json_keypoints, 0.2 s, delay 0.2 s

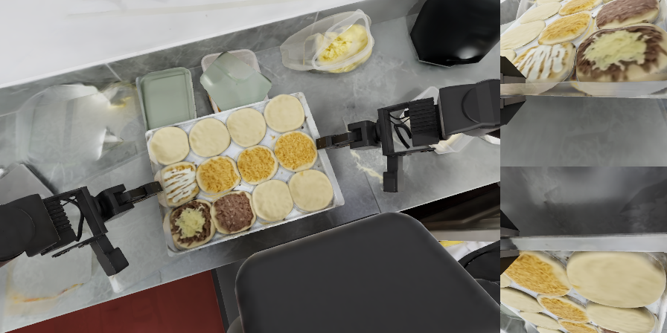R 333 -185 121, 26 67 -69, 1 72 70, 14. L 336 241 122, 27 -66 -70, -1 73 -68, 13. Camera 163 53 754, 25 -7 -97, -27 -96 0
{"right": {"points": [301.0, -265.8, 204.3, 332.7, -197.4, 109.4, 333.0, -173.3, 132.8]}, "left": {"points": [303.3, 319.8, 206.5, 335.7, 252.9, 110.9, 335.9, 229.0, 133.3]}}

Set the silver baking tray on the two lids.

{"right": {"points": [340.5, -255.3, 208.1, 371.3, -180.1, 119.2, 371.3, -166.0, 133.4]}, "left": {"points": [340.5, 318.6, 208.6, 372.0, 244.6, 119.0, 372.1, 230.3, 133.0]}}
